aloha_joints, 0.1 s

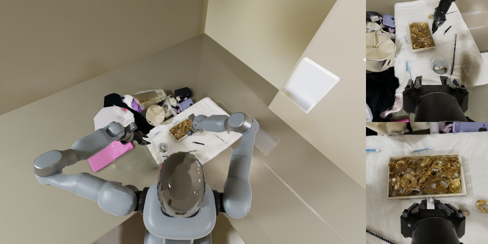R joints 35 79 -114 77 130 -28 7, 580 -63 16, 24 17 -95, 59 -81 0, 18. L joints -49 -15 108 -107 -62 27 32, 454 227 137, 27 -51 -82, -88 -47 0, 49. Camera -155 3 1297, 55 0 -83, 3 -100 2
[-0.851, -0.255, 1.877, -1.871, -1.088, 0.470, 0.550, 0.49, 0.614, 1.371, -1.994, 1.350, 2.272, -0.483, 0.128, 0.18]

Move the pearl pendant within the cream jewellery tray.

[-0.851, -0.255, 1.877, -1.871, -1.088, 0.470, 0.550, 0.49, 0.606, 1.372, -1.994, 1.340, 2.267, -0.492, 0.125, 0.12]
